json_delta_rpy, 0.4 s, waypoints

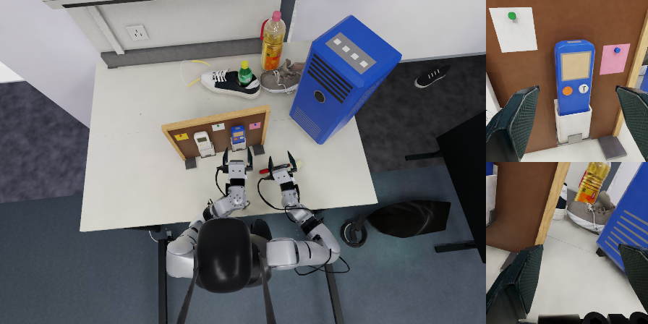R 330 -192 112, 99 11 -1, 11 -92 37, 65. L 335 -39 198, 100 -8 -2, -8 -100 -1, 65. Camera 28 -39 1004, 31 -2 -95, -7 -100 -1

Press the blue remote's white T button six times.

{"done": true}
